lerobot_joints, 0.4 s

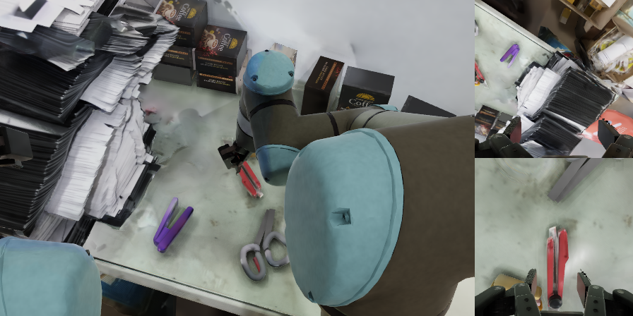R joints 84 -74 118 -146 -87 -14, 558 -121 66, 20 3 -98, -15 99 0, 50. L joints 72 -128 111 -104 -83 -16, 373 262 441, 51 -3 -86, 1 100 -3, 88. Camera -22 74 893, 58 -17 -80, -28 -96 0
{"right_j1.pos": 84.1, "right_j2.pos": -74.1, "right_j3.pos": 118.4, "right_j4.pos": -145.9, "right_j5.pos": -87.5, "right_j6.pos": -13.6, "right_grip.pos": 57, "left_j1.pos": 71.5, "left_j2.pos": -127.6, "left_j3.pos": 111.0, "left_j4.pos": -104.1, "left_j5.pos": -82.6, "left_j6.pos": -15.9, "left_grip.pos": 100}

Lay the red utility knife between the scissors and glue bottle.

{"right_j1.pos": 84.3, "right_j2.pos": -71.4, "right_j3.pos": 118.7, "right_j4.pos": -149.0, "right_j5.pos": -87.5, "right_j6.pos": -13.5, "right_grip.pos": 57, "left_j1.pos": 71.5, "left_j2.pos": -127.6, "left_j3.pos": 111.0, "left_j4.pos": -104.1, "left_j5.pos": -82.6, "left_j6.pos": -15.9, "left_grip.pos": 100}
